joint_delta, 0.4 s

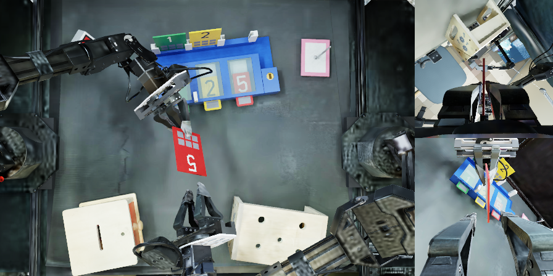R joints 30 36 -31 -60 106 61, -77 13 228, 88 14 -44, 42 -66 63, 30. L joints 35 22 22 -86 82 -8, 41 33 176, -80 -59 -13, 40 -67 63, 2. Camera -1 1 853, 5 -2 -100, 0 -100 2

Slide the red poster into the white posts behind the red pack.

R496499505499495501499 L500500500500500500498
